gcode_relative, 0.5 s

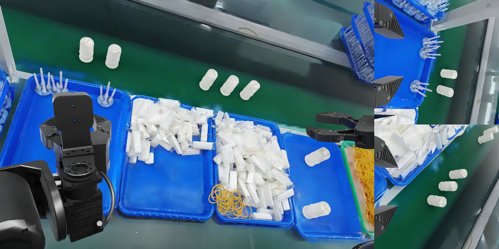R 420 -470 132, 54 37 -76, 56 -83 0, 66. L 423 193 154, 73 5 -68, 6 -100 0, 66. Camera 149 212 704, 40 -39 -83, -18 -92 35

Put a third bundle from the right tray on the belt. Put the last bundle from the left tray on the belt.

T1 G91 G1 X-57.7 Y-57.0 Z-13.1 A-0.4 B-0.2 C-1.4 S66.4
T2 G91 G1 X-79.2 Y30.8 Z-13.1 A-0.2 B-0.8 C2.7 S66.3
